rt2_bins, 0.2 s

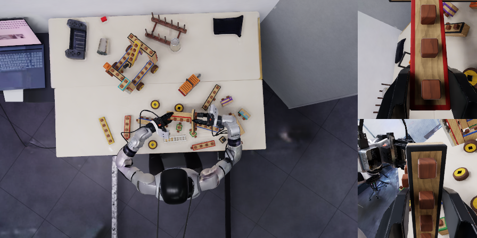R 298 -109 207, 20 97 -13, 80 -24 -55, 31. L 317 4 193, 44 -85 -30, -57 0 -82, 31. Camera 240 -24 1505, 5 -1 -100, -9 -100 0

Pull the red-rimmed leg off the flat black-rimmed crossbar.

0 129 123 128 126 128 126 255 131 132 126 131 128 132 255
